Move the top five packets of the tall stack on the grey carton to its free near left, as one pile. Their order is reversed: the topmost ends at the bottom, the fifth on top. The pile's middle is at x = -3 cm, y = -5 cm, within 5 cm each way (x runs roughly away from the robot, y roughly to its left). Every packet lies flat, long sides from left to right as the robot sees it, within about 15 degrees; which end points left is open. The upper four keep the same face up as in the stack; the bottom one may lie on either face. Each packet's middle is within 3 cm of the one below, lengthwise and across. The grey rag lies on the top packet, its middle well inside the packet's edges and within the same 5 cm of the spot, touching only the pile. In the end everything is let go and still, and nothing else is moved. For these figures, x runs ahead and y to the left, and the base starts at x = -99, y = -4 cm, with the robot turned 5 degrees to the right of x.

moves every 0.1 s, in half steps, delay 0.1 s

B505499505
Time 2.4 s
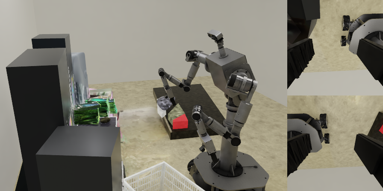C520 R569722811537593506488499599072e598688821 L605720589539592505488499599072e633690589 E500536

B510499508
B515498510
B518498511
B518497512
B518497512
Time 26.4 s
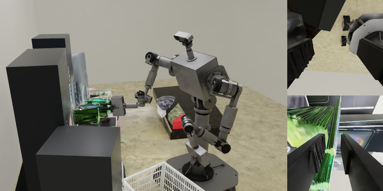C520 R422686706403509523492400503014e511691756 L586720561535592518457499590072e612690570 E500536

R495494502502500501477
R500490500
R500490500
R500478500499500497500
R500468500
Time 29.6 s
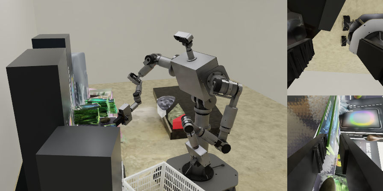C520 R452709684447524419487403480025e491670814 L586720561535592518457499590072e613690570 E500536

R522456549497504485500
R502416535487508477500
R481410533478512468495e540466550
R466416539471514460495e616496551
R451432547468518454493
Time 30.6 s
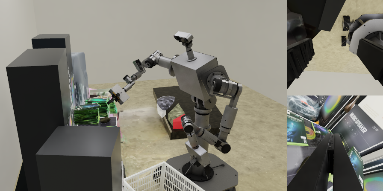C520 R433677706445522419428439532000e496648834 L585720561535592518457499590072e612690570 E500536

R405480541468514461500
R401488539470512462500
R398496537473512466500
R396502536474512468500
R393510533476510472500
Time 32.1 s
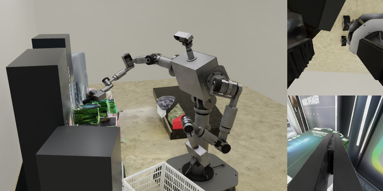C520 R388684719442516420419501559000e473637827 L586720561535592518457499590072e612690570 E500536

hold
R500500500500500500540
R500500500500500500540
R500500500500500500540
R500500500500500500529
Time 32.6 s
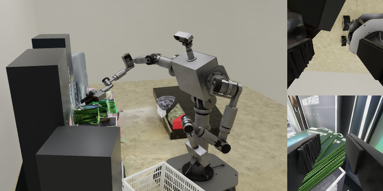C520 R388684719442516421420501559063e473637827 L586720561535592518457499590072e612690570 E500536

R500500500500500500511
hold
hold
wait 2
R505478498504510502500
R509456496508518506500
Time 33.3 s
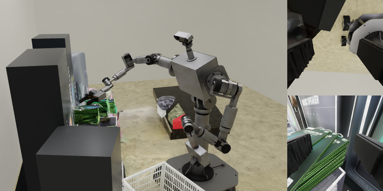C520 R388682719439517423422498562069e479644824 L586720561535592518457499590072e612690570 E500536

R526456489517532515494
R538460483525546522494
R548466486527548521493
R549468480532544521494
R553474471538538517493
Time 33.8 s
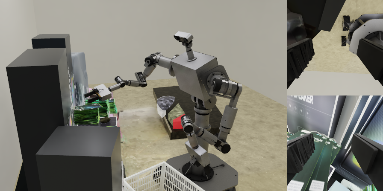C520 R398674717411520458453464581060e504678804 L585720561535592517457499590072e612690570 E500536

R557480468544534516494
R558484467546530510493
R560486466548528507493
R563490460550522503483
R561494464555520499484
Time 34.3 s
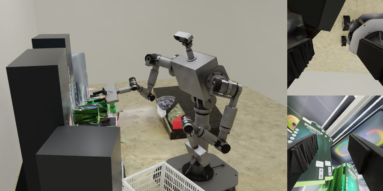C520 R414671710403523497480425563040e518691765 L585720561535592518457499590072e612690570 E500536

R563500465555518494495
R565504466554516492500
R563516469552512486500
R562528471552510482500e492486444
R538542483539504486500e476496481
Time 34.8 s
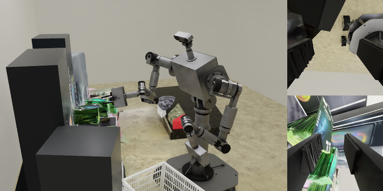C520 R432676703408529526475405518036e523689745 L585720561535592518457499590072e612690570 E500536

R510548494522500493500
R504530502509500496500
R500506500
hold
hold
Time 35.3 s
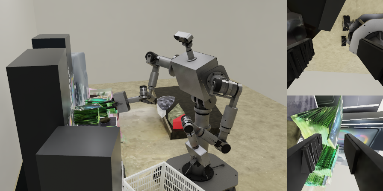C520 R433682702408529528472404509036e520689744 L586720561535592518457499590072e612690570 E500536

hold
R477520510505498516492
R452540523510494530492
R451532524511496526492
R453514521508500520493
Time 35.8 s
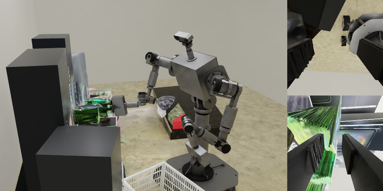C520 R425687705404513526487401503025e517690750 L586720561535592518457499590072e613690570 E500536

R473502509504500509476
R494496504502502501477
R501490498
R501488498e490500502
R500478500e488498501
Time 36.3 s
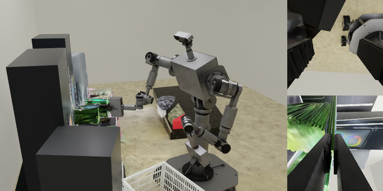C520 R422685706404508527493400503004e514691754 L585720561535592518457499590072e612690570 E500536

R498468499499500497500
R520468483498482495498
R542468467497464496498
R550482465499454497498
R550494460501448498498
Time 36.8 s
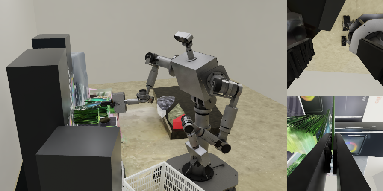C520 R429677699401511503489401501003e514691763 L586720561535592518457499590072e613690570 E500536

R548506464500448500498
R546516463501448498498
R542524466503446499498
R539530468502448501498
R536542469502448501498
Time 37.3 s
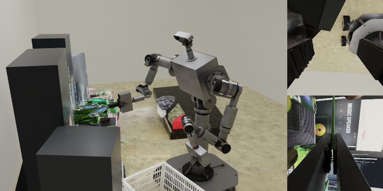C520 R441681687412511453490401495003e509687791 L586720561535592518457499590072e613690570 E500536

R533552470502448501498
R527572478503452499498
R523588482503456499498
R512576490502470501498e497482528
R501562498504482502498
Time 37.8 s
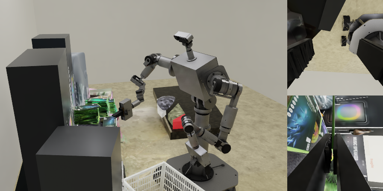C520 R449700680441512420493401491003e498676810 L586720561535592518457499590072e613690570 E500536

R500532500502492501498
R498508504
hold
hold
hold
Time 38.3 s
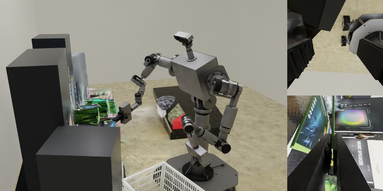C520 R449704680443512418494401490003e499676811 L586720561535592518457499590072e613690570 E500536

R496520500500498500498
R490542502498494499498
R492532503505496496514
R499514502512500495512
R506500510513500493507
R512496520514500489505
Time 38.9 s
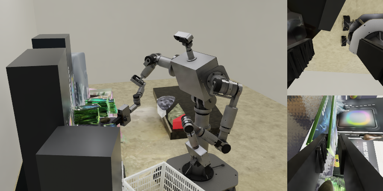C520 R449710681446520418489402483019e497674813 L586720561535592518457499590072e613690570 E500536

R526494541511500492508
R539492556507498495506
R522456550498504486500
R500416534487508477500
R483410534476510467495e530462547
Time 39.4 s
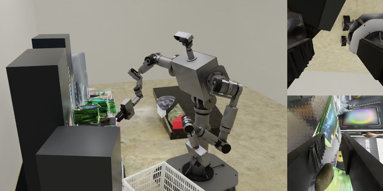C520 R454696692448527419472405486025e494662823 L586720561535592518457499590072e613690570 E500536

R467416537471514460495e598492546
R451436547469520455493
R439446547466522453494
R434456540467516456482
R426462538467516456482
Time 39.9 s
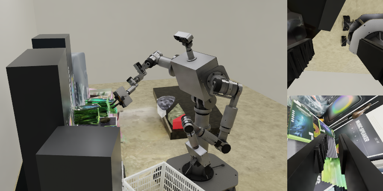C520 R439680703446524419435427522000e498652832 L586720561535592518457499590072e613690570 E500536

R419472539469516459500
R413476538467516458500
R406484539469514459500
R404490538470512462500
R400498536473512466500
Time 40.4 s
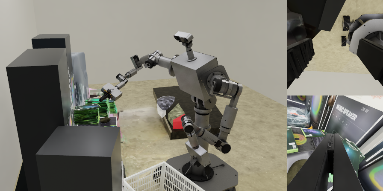C520 R414675713444521420419469549000e487639834 L586720561535592518457499590072e613690570 E500536

R398504533474512468500
R394512531476512472500
R391516529479510476500
R417524518483506485500
R438530506490504493500
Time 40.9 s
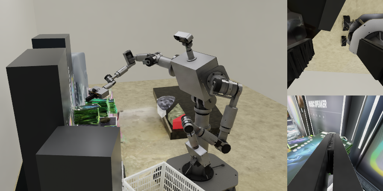C520 R389681721442518421419499559000e475633830 L586720561535592518457499590072e613690570 E500536

R474528498496502495500
R501518489
R507514490
R506510492
R505504496
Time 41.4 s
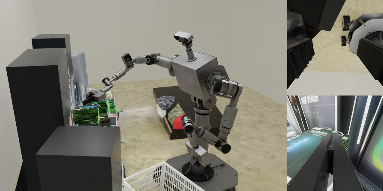C520 R389686719442518421420501559000e473637827 L586720561535592518457499590072e613690570 E500536

hold
hold
hold
R500500500500500500540
R500500500500500500540
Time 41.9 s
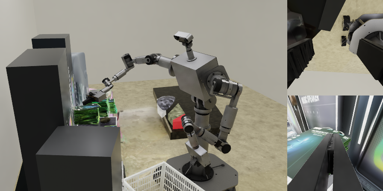C520 R389685719441517421420501560022e473637827 L586720561535592518457499590072e613690570 E500536

R500500500500500500540
R500500500500500500524
R500500500500500500506
hold
hold
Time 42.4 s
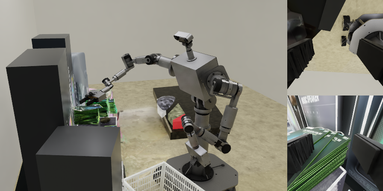C520 R389685719441517421420501560064e475640827 L586720561535592518457499590072e613690570 E500536

hold
R504478497503510504500
R509456496505518507500
R529456488515530515495
R539464486527546521495
R544466489529548522494
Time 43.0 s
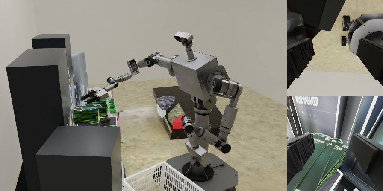C520 R393678716423520440437481575060e490659818 L586720561535592518457499590072e613690570 E500536

R552470477532542521495
R553476471538538517494
R555476467542534515495
R558484465546530510481
R560486466550528508482
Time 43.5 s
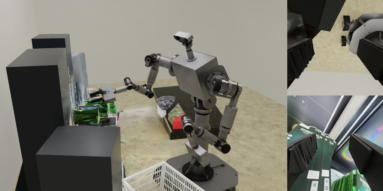C520 R409673712403522486475435572038e518690774 L585720561535592518457499590072e612690570 E500536

R562490467552524504494
R563496465552522500500
R562500467553518493500
R565504466555516490500
R563516469554512487500e486488439
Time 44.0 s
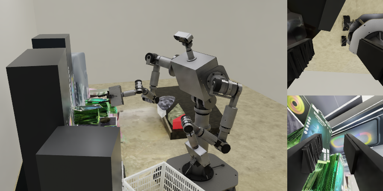C520 R424674706405525517482409537035e524690750 L585720561535592518457499590072e612690570 E500536

R562526471554508483500e476488454
R535538484538504488500
R513552493521500490500
R504534500510500494500e485502508
R500506500e481502506
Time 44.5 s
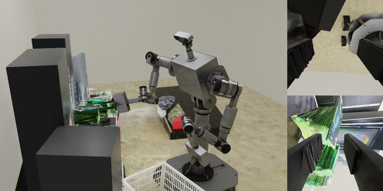C520 R433684702409530528471405509035e523688742 L585720561535592518457499590072e612690570 E500536

R497496501
hold
hold
hold
hold
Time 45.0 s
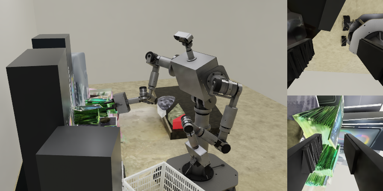C520 R433683702409529528472404509035e521689744 L585720561535592518457499590072e612690570 E500536

R475518505505498516492
R451534508510494532492
R450526515511496526493
R452514516507500517494
R473504509502500510475e471500512
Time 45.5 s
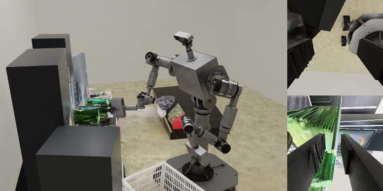C520 R422688704404509527491400504014e516690751 L585720561535592518457499590072e612690570 E500536

R495494502501500503476e486500506
R501488498
R500488500
R500478500
R500468500500500496498
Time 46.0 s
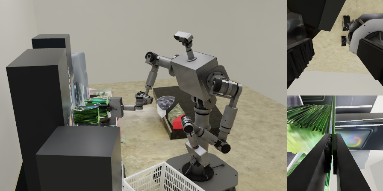C520 R422684704404509527491400502002e514691754 L585720561535592518457499590072e612690570 E500536

R522468484498482495500
R541470469499464497500
R549482467501456498500
R551492463501450498500
R548504464501448498498
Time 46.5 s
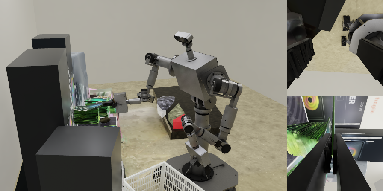C520 R431678696401511494489401500003e515691767 L586720561535592518457499590072e613690570 E500536

R545512465500448500498
R543522468500448500498
R542528470503448499498
R538540470503450499498
R535548471502450501498
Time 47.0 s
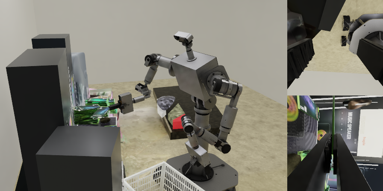C520 R444683684417511445490401495003e507686795 L586720561535592518457499590072e613690570 E500536

R529566479502452501498
R523580481502452501498
R512572490504468502498
R501558498502482501498
R500530500500492500498
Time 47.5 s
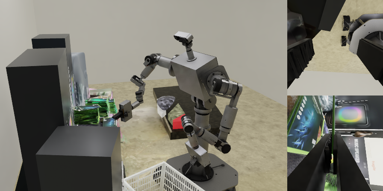C520 R450701678443511419493401492003e498677809 L586720561535592518457499590072e613690570 E500536

R498508504e511502501
hold
hold
hold
hold
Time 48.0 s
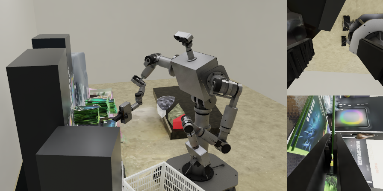C520 R450702679443511419493401491003e499677810 L586720561535592518457499590072e613690570 E500536

R500522500502496501498
R499546502502492501498
R499534502506496496514
R501516503511500492512
R506500510512500490507
R512496520514500491505
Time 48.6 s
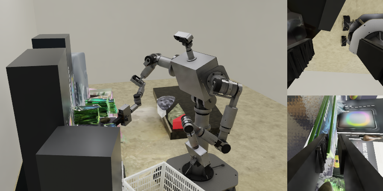C520 R451709681446522419488402482019e498674813 L586720561535592518457499590072e613690570 E500536

R527494539506498496508
R539492556500498500506
R523452550496510503509
R504408536493518505508
R489406530492536507500
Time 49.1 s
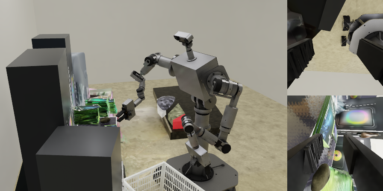C520 R456697691441519422488402485034e510671813 L586720561535592518457499590072e613690570 E500536

R475414532491554509500e856588391
R467446537492566498500
R443460558496582495500e810500233
R447478549501584485500e665488252
R453490534503580477500e505520316
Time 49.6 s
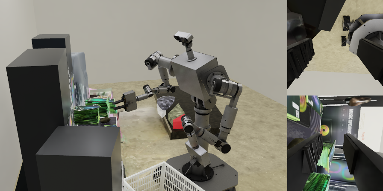C520 R444684704405521478480402493034e556681775 L585720561535592517457499590072e612690570 E500536

R451484517501568485500
R448492514498564486500
R452502514497552492500e395520397
R454508510497540501500e408512435
R472504506499520502500
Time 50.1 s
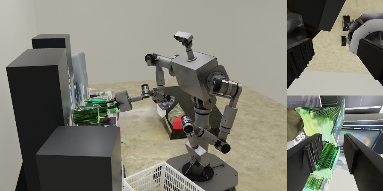C520 R432685708408529525471404507034e545686746 L585720561535592518457499590072e612690570 E500536

R493496496
hold
hold
R473518509505496516493
R448534518509494531493
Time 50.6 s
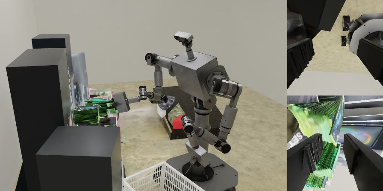C520 R429686708406524524477403507030e538687745 L586720561535592518457499590072e612690570 E500536

R446528522509498527493e426526565
R451516515506500519494e422518546
R471500508503498511475
R492494503503500504476
R500488500
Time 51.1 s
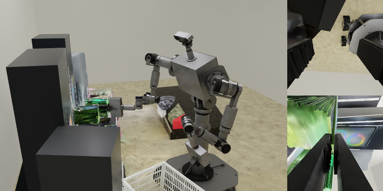C520 R420689711403507524493400503004e526691755 L586720561535592518457499590072e612690570 E500536

R501488498e483502507
R501478498500500496500e478502507
R498466499
R520466483499482497498
R542470467499466497500
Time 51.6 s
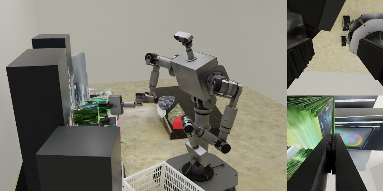C520 R422682709402510519490400502003e524691760 L586720561535592518457499590072e613690570 E500536

R549484462499458497500
R550492456499450497500e502500600
R549502458501450498500e486494610
R546510459502450501498
R543518459502450501498
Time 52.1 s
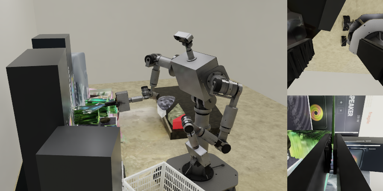C520 R435680696404511473489401498003e524690782 L586720561535592518457499590072e613690570 E500536

R543524461503450499498
R539534464503450499498
R536544465502450501498
R531562471502452501498
R525574474502454501498
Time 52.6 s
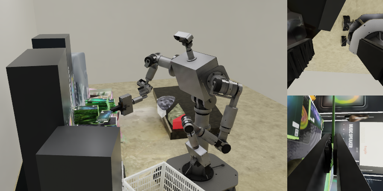C520 R446690684429511430492401493003e512682806 L586720561535592518457499590072e613690570 E500536

R514568487503468499498
R504558497503480499498
R500530500502490501498
R499508502e512504499
R500500500e513504497
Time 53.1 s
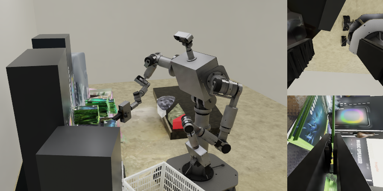C520 R448701682443512419494401490003e509678812 L586720561535592518457499590072e613690570 E500536

hold
hold
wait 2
R497520501500498500498
R495542504498494499498
R497534505505498496514
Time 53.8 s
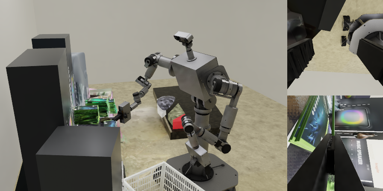C520 R448705682446511417494401490003e508677812 L586720561535592518457499590072e613690570 E500536

R497518505511502492512
R508500506513496493509
R513496518515498492506
R527494539513500493508
R539490556507498495506
